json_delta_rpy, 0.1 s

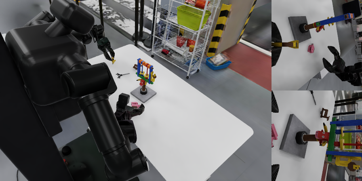R 331 -54 76, 82 48 -31, 51 -86 0, 94. L 401 297 152, -7 -90 -43, -98 13 -13, 7. Camera -163 -689 924, 45 57 -69, 79 -61 1

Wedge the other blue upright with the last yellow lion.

{"left": {"position": {"x": 8.4, "y": -23.5, "z": 10.1}, "rotation": {"roll": -5.7, "pitch": 1.1, "yaw": 2.1}, "grip": 0.00}}
